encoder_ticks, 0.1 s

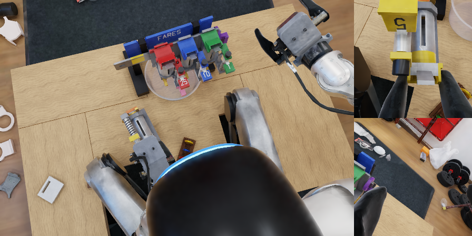R joints 4 -103 13 -18 67 -17 -22, 330 -271 469, 96 5 -27, 20 -82 53, 85. L joints -9 27 -43 -37 -50 29 75, 202 61 286, 73 7 -68, 10 -99 2, 34. Camera 118 34 942, 21 -9 -97, -38 -92 0
2091,871,2193,1838,2806,1860,1793,85,1945,2354,1558,1622,1484,2383,2905,34

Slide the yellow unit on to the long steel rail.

2091,871,2193,1838,2806,1860,1793,85,1945,2354,1558,1621,1483,2384,2906,0
